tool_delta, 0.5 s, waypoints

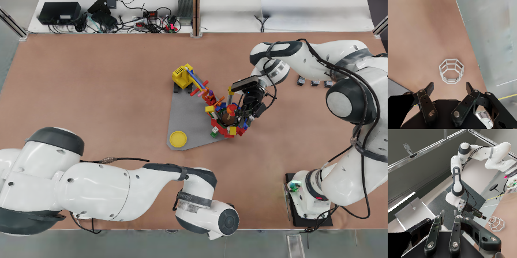R 193 725 286, -38 -25 -89, -70 71 9, 27. L 6 946 -9, -23 97 12, -44 0 -90, 85. Camera 1058, 0 94 34, 100 0 0

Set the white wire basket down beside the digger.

R500500500500500500501 L499501535500500500500
